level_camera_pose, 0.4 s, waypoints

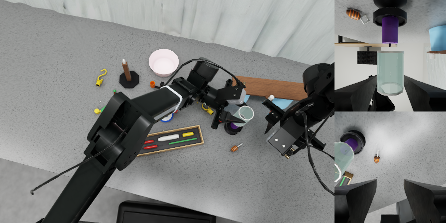R 307 576 152, -18 97 -18, 69 0 -72, 40. L 243 612 230, 89 26 -37, 38 1 93, 47. Camera 743, 2 93 36, 100 -2 0
R577644288482597482569500428040 L561653307589526463538501593047

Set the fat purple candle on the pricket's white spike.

R577644288482597482569500428041 L561654307589527463537503593027
